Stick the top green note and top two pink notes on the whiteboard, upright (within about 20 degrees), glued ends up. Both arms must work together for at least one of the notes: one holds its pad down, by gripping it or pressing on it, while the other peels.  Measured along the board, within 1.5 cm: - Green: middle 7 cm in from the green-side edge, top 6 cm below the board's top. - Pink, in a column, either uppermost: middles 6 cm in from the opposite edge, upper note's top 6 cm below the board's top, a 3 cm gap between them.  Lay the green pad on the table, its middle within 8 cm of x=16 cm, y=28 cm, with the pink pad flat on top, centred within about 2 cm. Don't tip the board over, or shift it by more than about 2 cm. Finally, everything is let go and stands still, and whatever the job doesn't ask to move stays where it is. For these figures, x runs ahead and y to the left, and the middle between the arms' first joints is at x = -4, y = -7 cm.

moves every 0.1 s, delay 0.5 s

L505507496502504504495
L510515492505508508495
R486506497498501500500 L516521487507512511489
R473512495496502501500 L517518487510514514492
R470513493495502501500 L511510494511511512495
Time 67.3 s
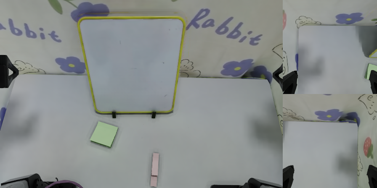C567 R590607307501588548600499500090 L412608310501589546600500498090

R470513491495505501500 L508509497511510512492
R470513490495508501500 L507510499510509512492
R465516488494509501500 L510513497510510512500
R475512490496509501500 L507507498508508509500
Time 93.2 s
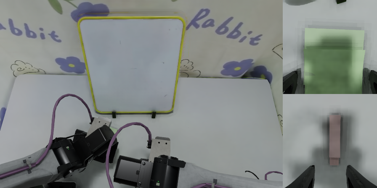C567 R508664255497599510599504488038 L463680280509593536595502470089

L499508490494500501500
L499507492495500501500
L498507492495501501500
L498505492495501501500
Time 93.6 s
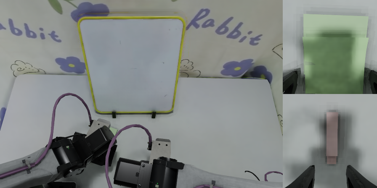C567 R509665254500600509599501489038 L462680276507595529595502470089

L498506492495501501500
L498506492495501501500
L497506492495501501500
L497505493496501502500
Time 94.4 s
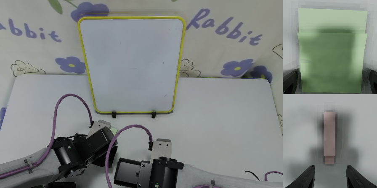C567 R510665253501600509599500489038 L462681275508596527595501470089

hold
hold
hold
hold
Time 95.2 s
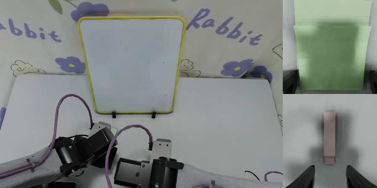C567 R510665253500600509599501489038 L462682273507597524595501470089

L500500500501500500495
L500500500501500500495
L499500501500499500495
L499500501500499500495
L500499501501499500495
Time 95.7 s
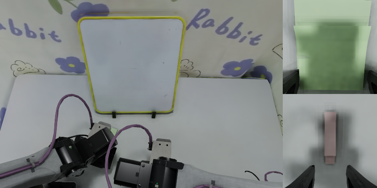C567 R510665253500600509599501489038 L462682273507597524595501469083

L500499501501500500495
L500499501501500500495
L500499501500499500495
L500500501500500500509
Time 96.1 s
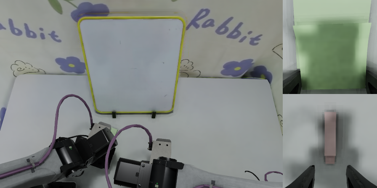C567 R510665253500600509599501489038 L462682273507597524595501469076

hold
hold
hold
R500511502 L499489501
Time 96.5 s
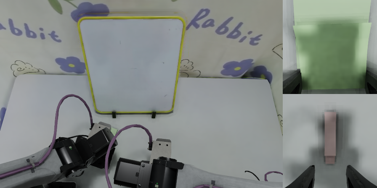C567 R510665253500600509599501489038 L462682273507597524595501469075

R500522504500501500500 L499478501500499500500
R501529504 L500466502
R504535504 L501459503
R504532503 L501458510503498500500
R503526503 L499459514506496501500
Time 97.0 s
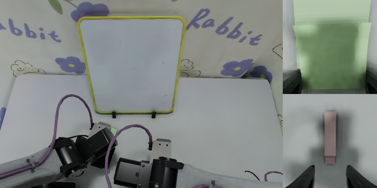C567 R509665254500600509599501489038 L462682273507597524595501469075

R503521502 L498464517508495502500
R504518502 L501465523512493501500
R506517501 L503465528515492500500
R507516501499501497500 L504467529516492499500
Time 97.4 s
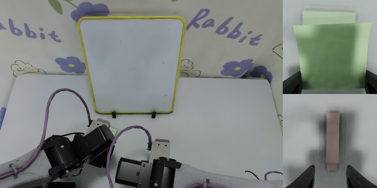C567 R509670254499600509599502489038 L463672274509596526595499469075

R508515501499501497500 L506465532518492498500
R508514500499501496500 L508463534519491497500
R509513500499501496500 L509463535519492496500
R509513500499501496500 L511461538519492495500
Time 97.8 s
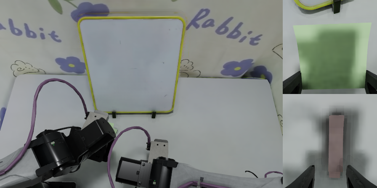C567 R508673255497600509599504489038 L464662279508594534596502473075

R508512500499501496500 L511462540520492495500
R508510499499501496500 L511461543520491495500
R505506500 L511462545520491496500
R502502500 L512461547520492496500
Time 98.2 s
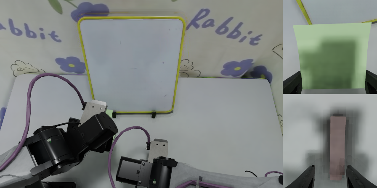C567 R508674255496599510599505489038 L465653287505587549598505480075

L512460548520492496500
L510467538516494496500
L509468536516495496500
L509470534515495497500
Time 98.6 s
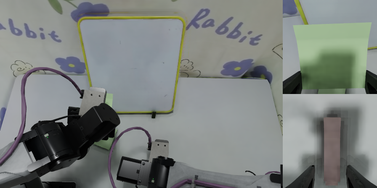C567 R509677255500600509599501488038 L467644297504578563599505488075

L509471534514495497500
L509472532513496497500
L507475526511497496500
L506477523510497496500
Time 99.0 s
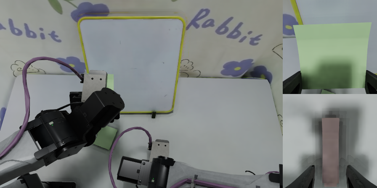C567 R510677255500600509599501488038 L469635308501567575600504496075

L507479521509497497500
L507481520508498497500
L506482519508498497500
L505483518507498497500
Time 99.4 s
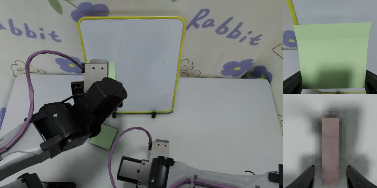C567 R510677255500600509599501488038 L470631315498560580600504500075

L506482518507498497500
L507482517507498497500
L506484514506498497500
L505487512505498497500
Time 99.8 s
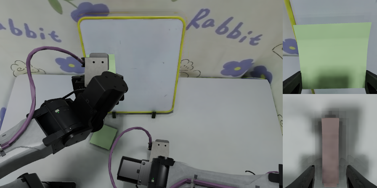C567 R510677255500600509599501488038 L471628319497556583600503501075

L504488510505499497500
L504489510504499497500
L504489510504499498500
L503490509504499498500
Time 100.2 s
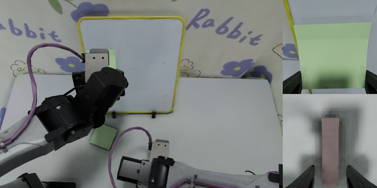C567 R510677255500600509599501488038 L471627321497554584600502502075

L503491508504499498500
L502494505503500498500
L502496503
L501498501
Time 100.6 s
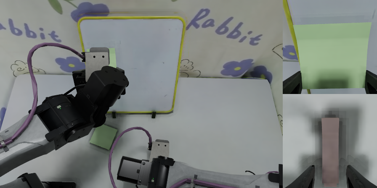C567 R510677255500600509599501488038 L472626322497553585600502503075

hold
hold
hold
hold
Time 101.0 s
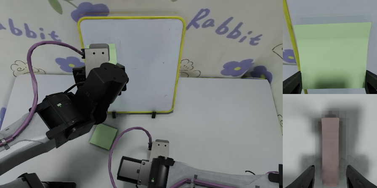C567 R510677255500600509599501488038 L472624324497550586600500504075

L502503502499502502500
L505506505499504503500
L505507508499504503500
L505507509499504502500
L504506509499503500500
L505504506499503499500
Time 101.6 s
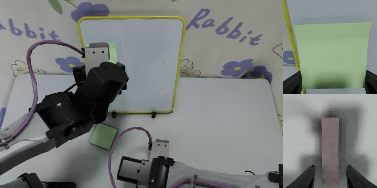C567 R510677255500600509599501488038 L472623324497550587600500503075

L505504505499503498500
L505504506499503498500
L505505506499503498500
L505506506499503499500
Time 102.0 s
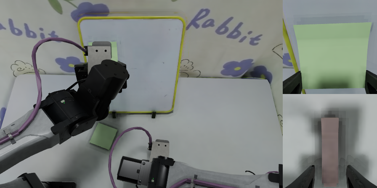C567 R510677255500600509599501488038 L472625326496550587600504502075

L505505504499503499500
L505503502499502499500
L505503500499502498500
L505503500499502498500
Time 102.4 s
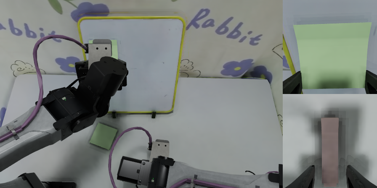C567 R510677255500600509599501488038 L472626329496549587600504502075

L505503500499502498500
L505503500499502498500
L504503500499502498500
L503502499
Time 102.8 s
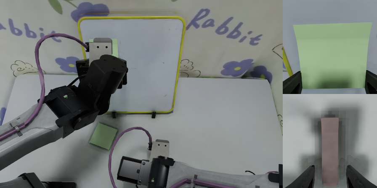C567 R510677255500600509599501488038 L472626330497549587600504502075

L502502499
L501502499
L500502499
hold
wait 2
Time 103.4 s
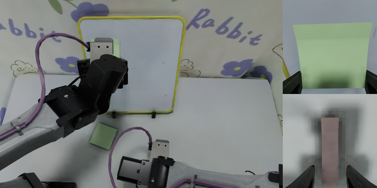C567 R510677255500600509599501488038 L473627330499550587600503500075

hold
hold
hold
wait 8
R500500500500500500495 L499501499499500501515
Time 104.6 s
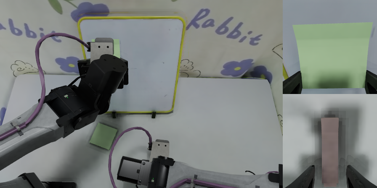C567 R510677255500600509599501488038 L474627330499550587600502500075

R500500500500500500495 L499501499499500501515
R500500500500500500495 L499500500499500501509
R500500500500500500495
R500500500500500500495
R500500500500500500495
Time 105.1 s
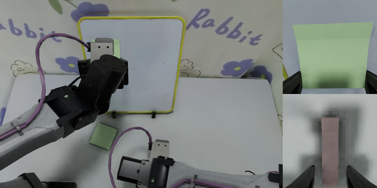C567 R510677255500600509599501488037 L474627330499550587600502500078

R500500500500500500495 L500498501
R500500500500500500495 L500497501
R500500500500500500495 L500497501
R500500500500500500495 L500497501
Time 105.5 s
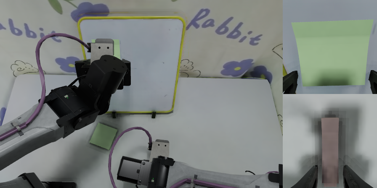C567 R510677255500600509599501488029 L474628330499551586600503499089

R500500500500500500495 L500497502
R500500500500500500495 L501497501
R500500500500500500495 L501497501
R500500500500500500495 L501497501
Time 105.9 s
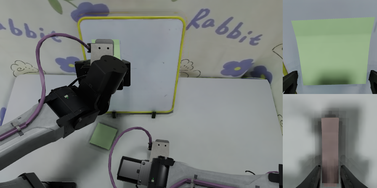C567 R510677255500600509599501488022 L473628329499551586600503499089

R500500500500500500495 L501498501
R500490503500500500509
R501480506
R501471510
